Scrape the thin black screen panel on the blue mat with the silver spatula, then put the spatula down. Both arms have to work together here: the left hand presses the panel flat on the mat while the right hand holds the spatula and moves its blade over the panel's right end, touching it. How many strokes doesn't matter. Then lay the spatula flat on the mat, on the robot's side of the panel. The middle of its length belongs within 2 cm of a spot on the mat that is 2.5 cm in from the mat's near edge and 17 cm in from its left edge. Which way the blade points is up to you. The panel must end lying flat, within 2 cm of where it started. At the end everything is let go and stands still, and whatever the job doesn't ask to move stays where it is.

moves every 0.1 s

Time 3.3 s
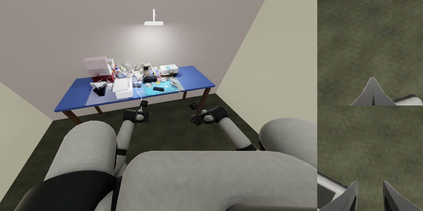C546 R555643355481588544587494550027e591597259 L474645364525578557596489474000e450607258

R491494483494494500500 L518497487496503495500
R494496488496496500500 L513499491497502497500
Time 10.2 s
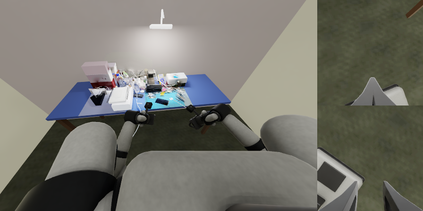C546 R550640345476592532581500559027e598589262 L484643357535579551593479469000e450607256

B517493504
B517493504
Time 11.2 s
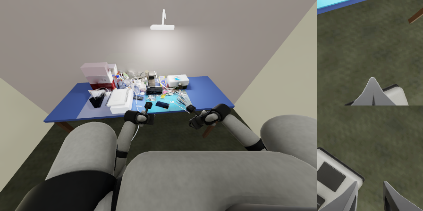C546 R550640345476592532581500559027e598589262 L484643357535579551593479469000e450607256

B517493505
B517493505
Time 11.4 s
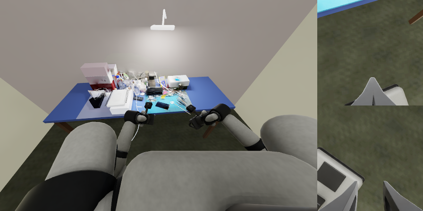C546 R550640345476592532581500559027e598589262 L484643357535579551593479469000e450607256

B517493504
B518493504
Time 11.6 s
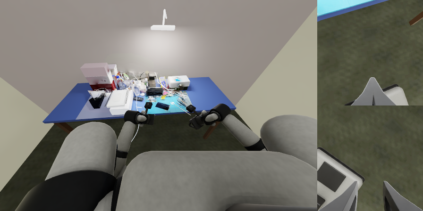C546 R550640345476592532581500559027e598589262 L484643357535579551593479469000e450607256

B518493504
B518493504
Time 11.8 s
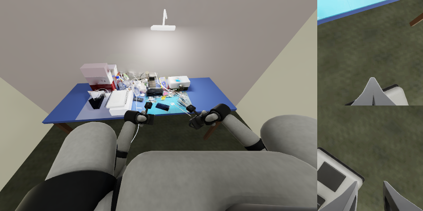C546 R550640345476592532581500559027e598589262 L484643357535579551593479469000e450607256

B518494505
B518494505
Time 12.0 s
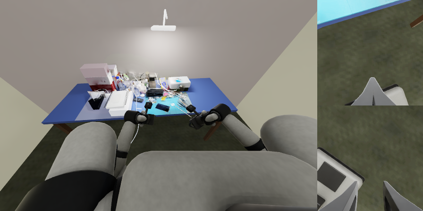C546 R550640345476592532581500559027e598589262 L484643357535579551593479469000e450607256

B518494504
B517493504
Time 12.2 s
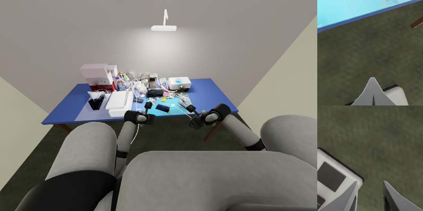C546 R550640345476592532581500559027e599589262 L484643357535579551593479469000e450607256

B517493504
B517493505
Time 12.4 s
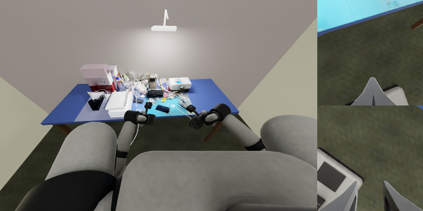C546 R550640345476592532581500559027e598589262 L484643357535579551593479469000e450607256

B518493505
B518493504
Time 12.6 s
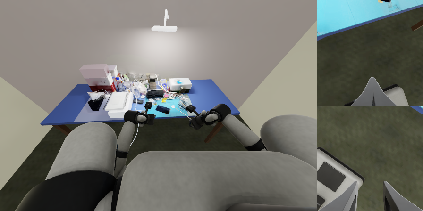C546 R550640345476592532581500559027e598589262 L484643357535579551593479469000e450607256

B518493504
B518493504
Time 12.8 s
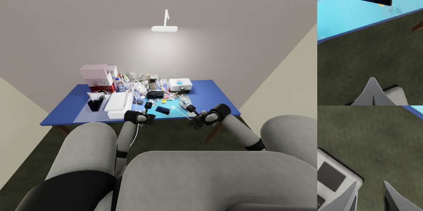C546 R550640345476592532581500559027e598589262 L484643357535579551593479469000e450607256

B518493505
B518493505
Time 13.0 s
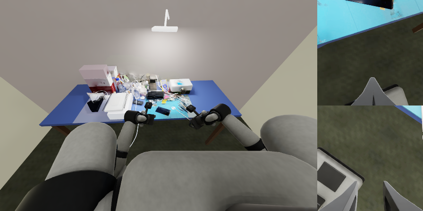C546 R550640345476592532581500559027e598589262 L484643357535579551593479469000e450607256

B518493505
B518494504
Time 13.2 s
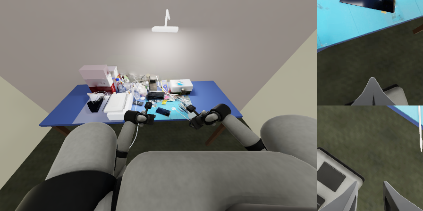C546 R550640345476592532581500559027e598589262 L484643357535579551593479469000e450607256

B517494504
B517494504
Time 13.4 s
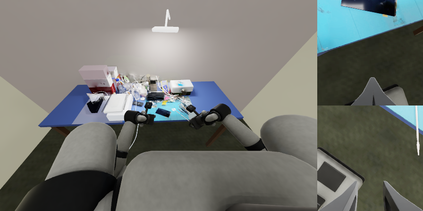C546 R550640345476592532581500559027e599589262 L484643357535579551593479469000e450607256

B517493504
B517493504
